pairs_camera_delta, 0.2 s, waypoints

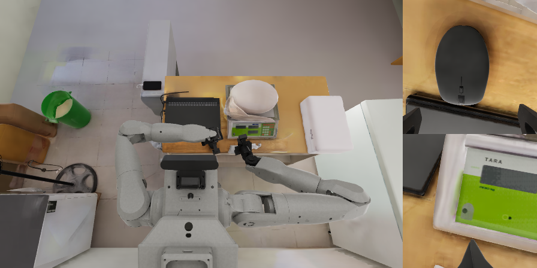R 229 40 1212, -20 -56 81, 97 -24 7, 0. L 58 28 1233, -3 13 99, -95 29 -7, 87. Camera 1338, 0 -30 -95

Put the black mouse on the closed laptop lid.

R: position x=+0 y=+0 z=+0 | L: position x=+7 y=+7 z=+0 rotation rx=-0.7 ry=-0.5 rz=+3.5 grip=+1
